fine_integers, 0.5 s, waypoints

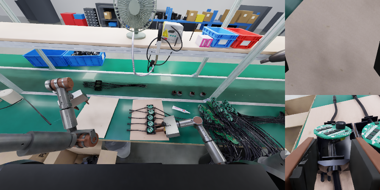R 424 -135 48, -4 92 -40, 98 -3 -19, 24. L 571 447 125, 26 0 -97, 59 -79 16, 72. Base. Head 0 49. Camera 150 0 720, 67 -3 -74, 0 -100 4
42426,-13463,4834,-15860,-13533,-8351,2420,57063,44742,12513,28718,9769,3835,7200,0,0,0,-2,8504

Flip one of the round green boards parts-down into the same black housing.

42299,-12946,6222,-20249,-6380,-3132,1793,57065,44740,12511,28722,9752,3821,7200,-1,0,-4,0,8502
